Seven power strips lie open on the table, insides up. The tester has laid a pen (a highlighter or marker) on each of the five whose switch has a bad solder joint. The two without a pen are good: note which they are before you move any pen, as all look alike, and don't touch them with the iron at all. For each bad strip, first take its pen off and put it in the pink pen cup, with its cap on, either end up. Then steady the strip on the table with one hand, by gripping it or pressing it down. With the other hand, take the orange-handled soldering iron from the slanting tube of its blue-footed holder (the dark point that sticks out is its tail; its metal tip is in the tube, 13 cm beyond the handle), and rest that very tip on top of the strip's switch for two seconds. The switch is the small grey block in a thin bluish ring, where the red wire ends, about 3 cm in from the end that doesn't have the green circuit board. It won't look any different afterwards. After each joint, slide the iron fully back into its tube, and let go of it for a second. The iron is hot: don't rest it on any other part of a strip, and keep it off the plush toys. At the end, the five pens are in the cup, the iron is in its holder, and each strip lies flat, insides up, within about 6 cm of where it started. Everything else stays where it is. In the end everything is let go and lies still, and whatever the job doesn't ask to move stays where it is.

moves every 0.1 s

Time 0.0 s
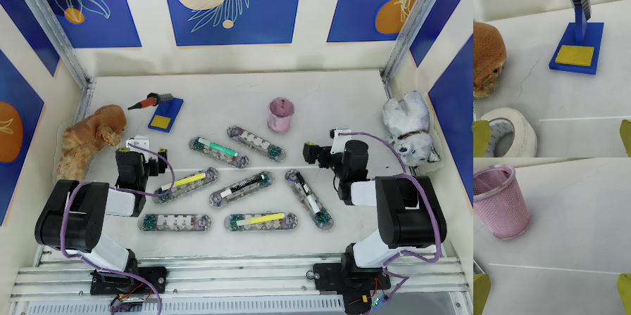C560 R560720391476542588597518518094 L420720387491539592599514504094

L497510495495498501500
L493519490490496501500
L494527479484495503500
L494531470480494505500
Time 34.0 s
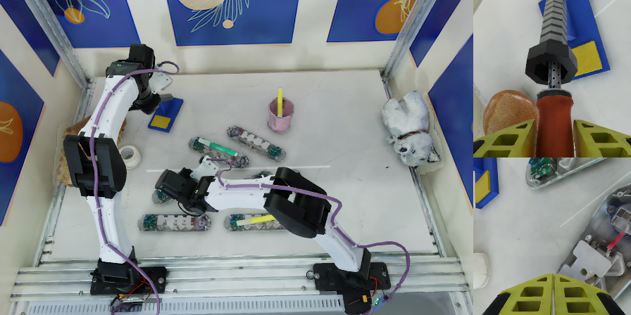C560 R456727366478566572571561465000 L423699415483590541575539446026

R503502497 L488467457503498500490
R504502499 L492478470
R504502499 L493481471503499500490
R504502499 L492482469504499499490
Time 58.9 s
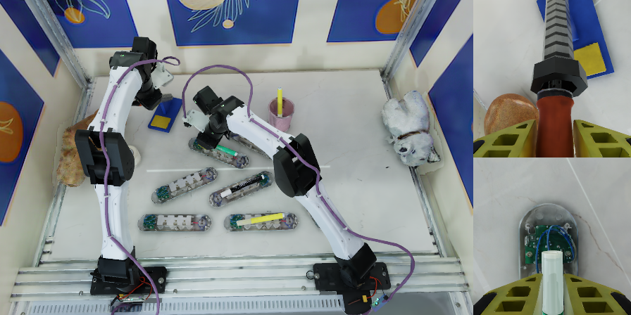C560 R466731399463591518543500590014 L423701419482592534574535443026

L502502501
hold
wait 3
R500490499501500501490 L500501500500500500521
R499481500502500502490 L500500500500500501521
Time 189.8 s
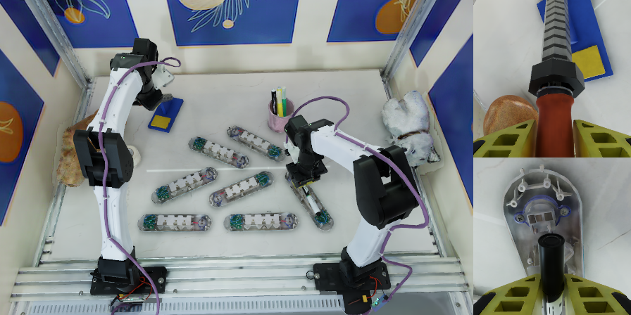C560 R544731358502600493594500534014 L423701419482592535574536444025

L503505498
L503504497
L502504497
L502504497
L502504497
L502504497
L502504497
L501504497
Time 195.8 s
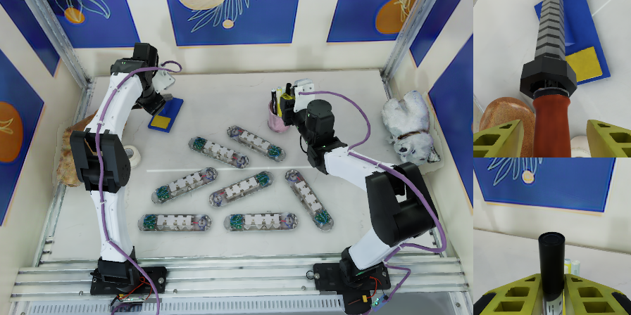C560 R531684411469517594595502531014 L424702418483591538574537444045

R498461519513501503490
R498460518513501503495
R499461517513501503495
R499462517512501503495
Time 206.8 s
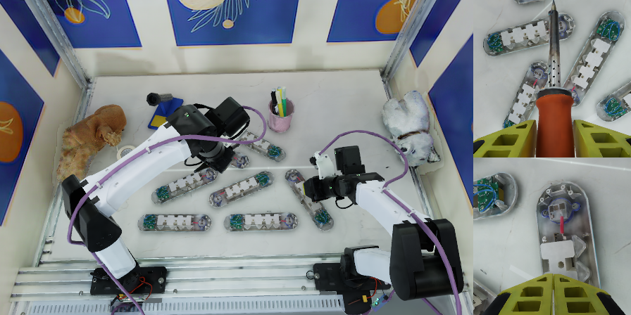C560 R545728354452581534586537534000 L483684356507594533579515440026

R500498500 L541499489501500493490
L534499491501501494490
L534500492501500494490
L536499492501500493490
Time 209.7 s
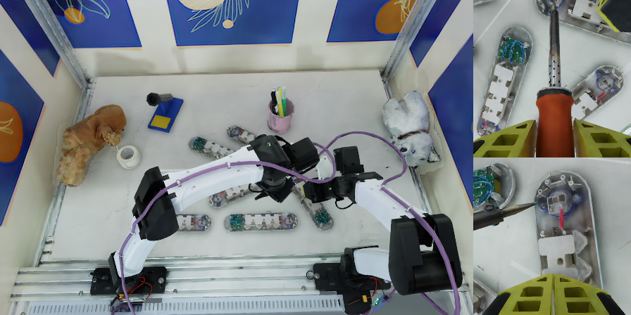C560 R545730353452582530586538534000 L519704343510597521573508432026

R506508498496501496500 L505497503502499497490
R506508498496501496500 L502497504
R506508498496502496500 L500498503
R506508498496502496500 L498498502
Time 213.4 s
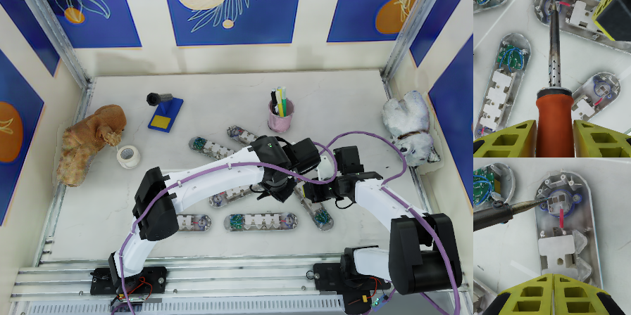C560 R545730353452582530586538535000 L521704344512597523573508432026

R506508498496502496500 L501503501
R506508498496502496500 L501502500
R506508498496502496500
R506508498496502496500 L501498500
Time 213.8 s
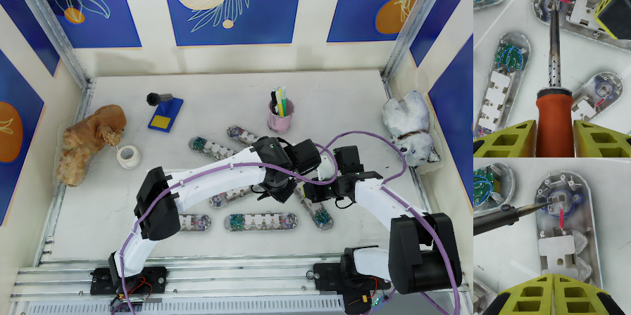C560 R545730353452582530586538534000 L521705344511597523573508432026

R505508497496501497500 L500498501
R505507497497501497500 L500498501
R505507497497501497500 L500498500
R505508497497501497500 L501498500
R505508497497501497500 L500498500
R505508497497502497500 L500498500
R505508497497502497500
R505508497497502497500
R505508497497501497500
R505508497497501497500 L500499500500499500490
R505508497497501497500 L500500500
R505508497497501497500
R505508497497502497500
R505508497497502497500
R505508497497501497500
R505508497497501497500
R505508497497502497500
R505508497497502497500
R505508497497501497500
R505508497496501497500
R505508497496501497500
R505508497497501497500 L500501500
R505508497497501497500 L500503500499500501490
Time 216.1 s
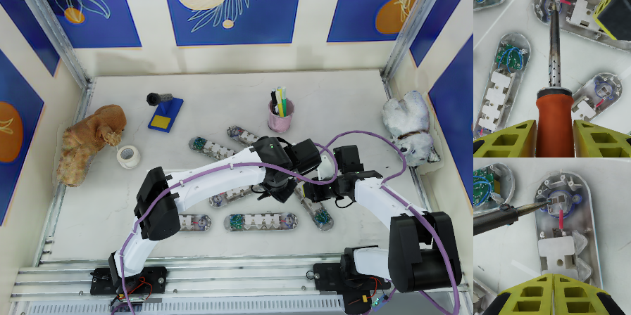C560 R545730354451582530586538534000 L521705344511597523573508432026

R505508497497501496500 L500505500
R505508497497501496500 L500507500499500502490
R505508497497501497500 L499509499499501503490
R505507497497501497500 L499511499499501503490
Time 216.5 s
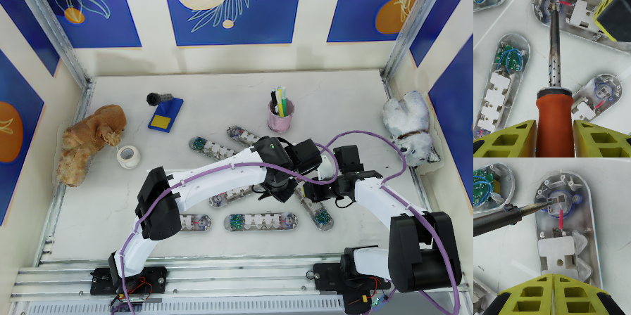C560 R545730354451582530586538534000 L521706344511597523573508432026

R505507497497501497500 L499508499499500503490
R505508497497501497500 L499506499
R505508497497501497500 L499505499
R505508497497501497500 L497505499
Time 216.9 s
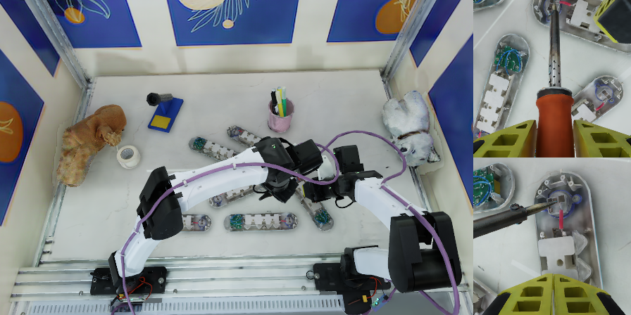C560 R545730354451582530586538534000 L522706344510597523573508432026

R505508497497501496500 L496505498
R505508497497502496500 L496505498498500503490
R505508497497501496500 L497504498
R505507497497501497500 L497504498
R505508497497501497500 L497502497
R505507497497501497500 L497500497
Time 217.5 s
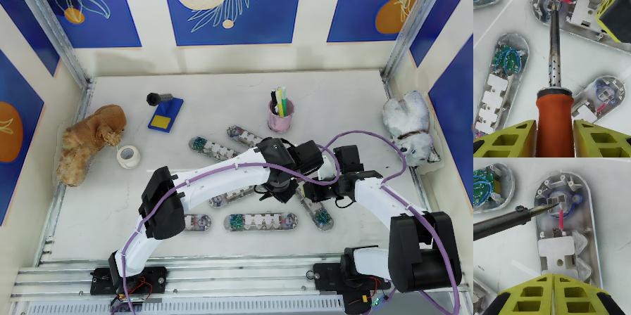C560 R545730354451582530586538534000 L522708344509597522573509432026

R505507497497501497500 L497500498
R505508497497501497500 L497500498
R505508497497501497500 L498500498
R505508497497501496500 L498500498
R505508497497501496500 L498500498
R505508497497501497500 L499500499
R505507497497501497500 L499501499
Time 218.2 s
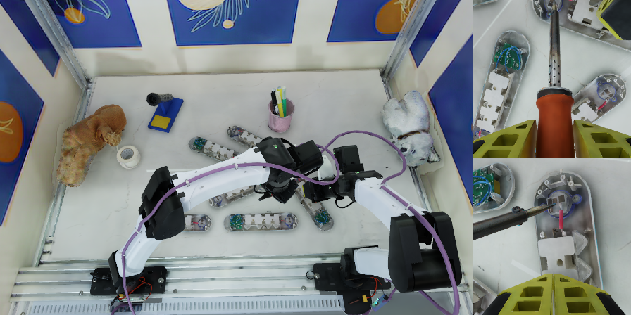C560 R545730354451582529586538534000 L521707344508597522573509432026

R505507497497501497500
R505508497497501497500
R505508497497501497500
R505508497497501496500
R505508497497501496500 L500502499
R505508497497501497500 L500502499
R505507497497501497500 L500503499
R505507497497501497500 L500503499
R505507497497501497500 L500503499
R505508497497501497500 L500503499
R505508497497501497500 L500503499
R505508497497501496500 L500503499
R505508497497501496500 L500503499
R505508497497501496500 L500503499
R505507497497501497500 L500503499
R505507497497501497500 L500502500
R505507497497501497500
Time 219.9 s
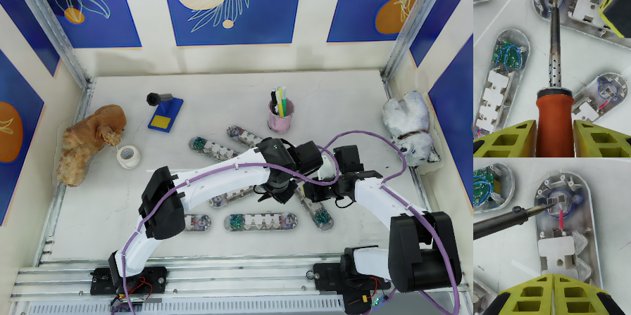C560 R545730354451582529586538534000 L521708344507597522573510432026

R505507497497501497500
R505508497497501497500
R505508497497501496500
R505508497497502496500
R505508497497501497500
R505507497497501497500
R505507497497501497500
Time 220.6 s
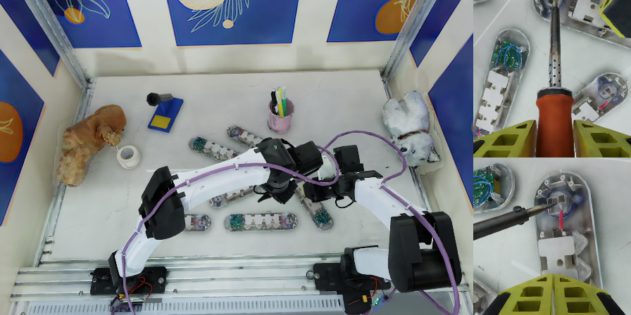C560 R545730354451582529586538534000 L521708344507597522573510432026

R505508497497501497500
R505508497497501497500
R505507497497501497500
R505508497497501496500
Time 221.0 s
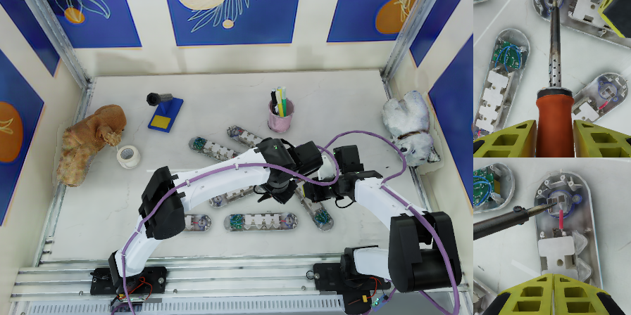C560 R545730354451582529586538534000 L521708344507597522573510432026

R505508497497501496500
R505508497497502497500
R505507497497501497500
R505507497497501497500
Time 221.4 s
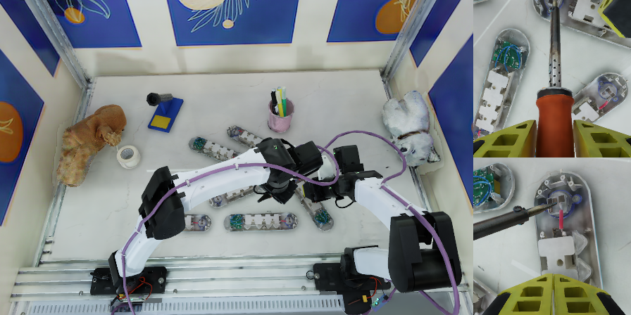C560 R545730354451582529586538534000 L521708344507597522573510432026

R505508497497501497500
R505508497497501497500
R505508497497501497500
R505508497497501496500
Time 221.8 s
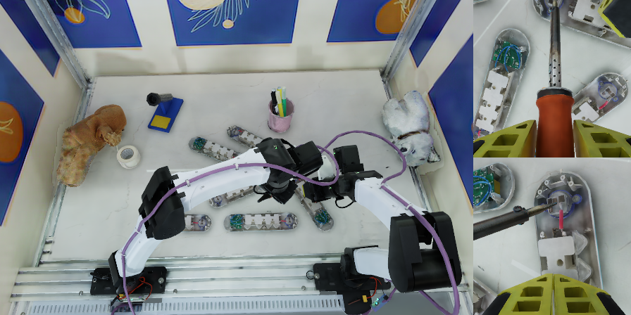C560 R545730354451582529586538534000 L521708344507597522573510432026

R505508497497501496500
R505507497497501497500
R505507497497501497500
R505507497497501497500
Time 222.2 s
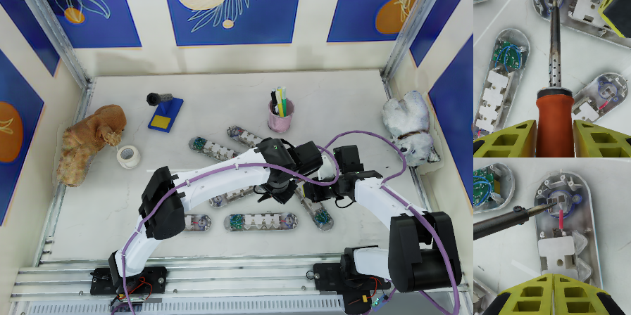C560 R545730354451582529586538534000 L521708344507597522573510432026

R505508497497501497500
R505508497497501497500 L499485500502501497490
R505508497497501497500 L498470500504501493490
R505508497497501496500 L498470500503501493490
R505504498499502497500 L492458502505502491490
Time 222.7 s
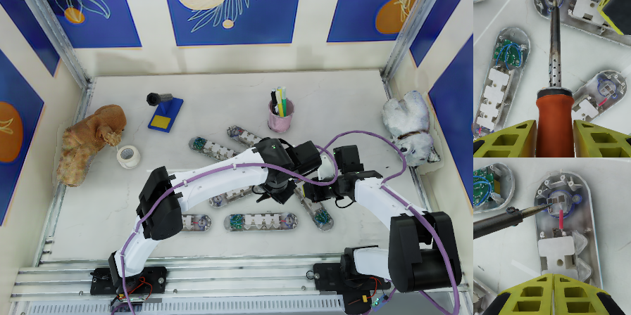C560 R545730354451582529586538534000 L520706343509597522573509432026

R504500500501502498500 L486448504507503491490
R503496501502501498500 L480442505508503491490
R503492502504501499500 L471448512508502493490
R502487503506502499500 L461459518507501497490
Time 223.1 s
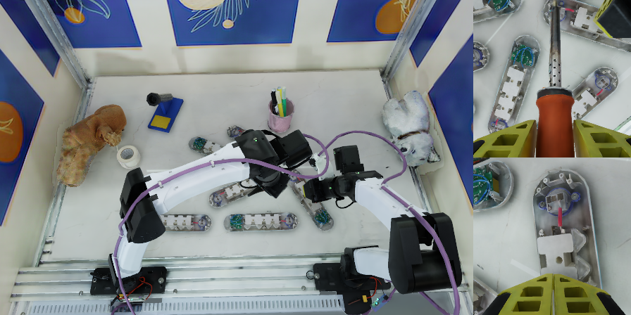C560 R545730353452583529586538534000 L517695344516595526572506431026

R501483504508501500500 L454471521506500501490
R501485505508501500500 L466479516505500502490
R501485500505501500500 L466481514505501503490
R501485495503501500500 L463480514506501503490
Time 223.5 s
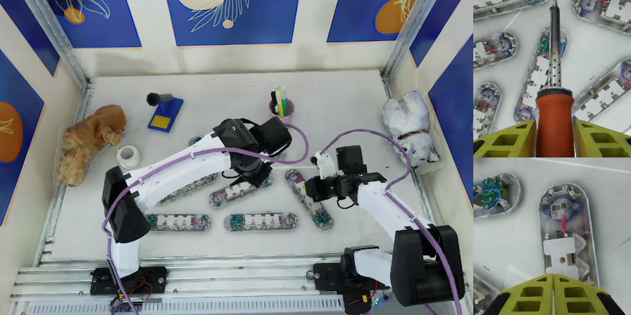C560 R545726354452581534586536536000 L505692349513595527573509432026

R502481493503501500500 L456479517507500504490
R501483496503501500500 L464477517507499502490
R502478498504501499540 L463476517507500502490
R502470501505501499540 L460479516507501503490
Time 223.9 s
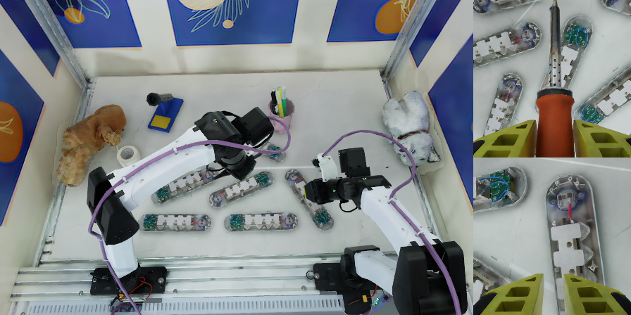C560 R546723350453581534587536535026 L494690353510596528574512433026

R502461504507501499540 L453481518507501505490
R501465506507501499521 L464480515507501503490
R500466511508501500514 L465479515507501504490
R500466515510500500500 L462481515507501504490
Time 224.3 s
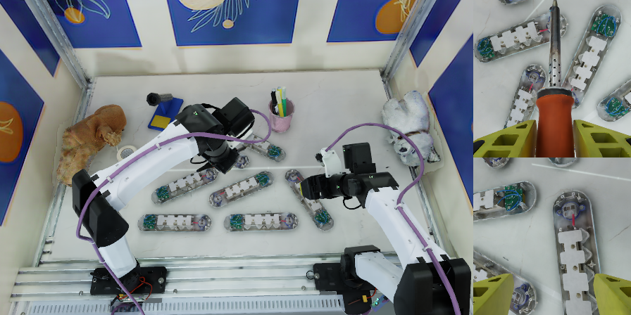C560 R546715351453580538587534536059 L483688358506595530573516434026

R499459521513501501500 L454482517507500506490
R499463520513500501500 L461481515507499504490
R499473514510500500500 L462479515507500504490
R500482509507500500500 L461480514507501505490
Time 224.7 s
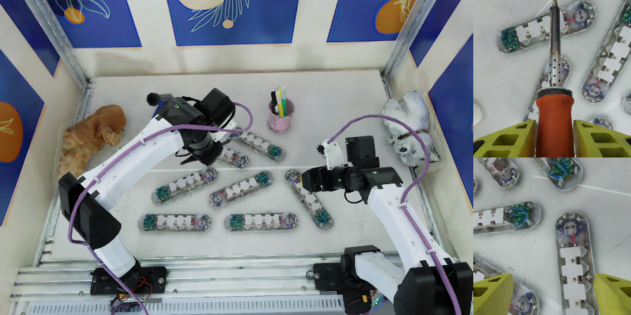C560 R546708355453577542587532538059 L473686363502595531574519436026

R500485507506500500500 L454481517507501506490
R500485508507500500500 L450480518507500506490
R500484508507500500500 L450479518507501506490
R500484508507501500500 L451480517507501507490
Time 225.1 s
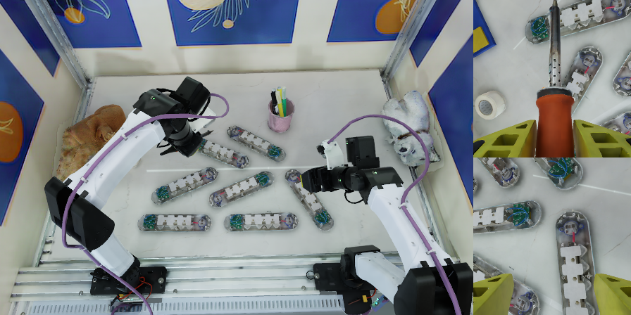C560 R546708355453577543587532539059 L459684369498594533575524438026

R500486508506501500500 L464483512506501506490
R500490506505500500500 L464483511507501506490
R499495504 L462482513507501506490
R499498503 L454479516508500506490
